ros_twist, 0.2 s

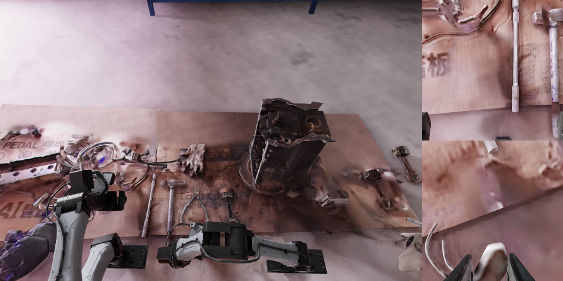R 80 42 46, 44 -18 -88, -29 -96 5, 28. L 178 359 295, 42 0 -91, 0 -100 0, 98. Camera -131 -46 1134, 57 3 -82, 3 -100 -2

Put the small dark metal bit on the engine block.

right_twist: {linear: {x: 0.104, y: -0.084, z: 0.255}, angular: {x: -0.03, y: -0.08, z: -0.06}}
right_gripper: {position: 0.000}
left_twist: {linear: {x: 0.000, y: 0.000, z: 0.000}, angular: {x: -0.01, y: 0.01, z: 0.00}}
left_gripper: {position: 0.098}
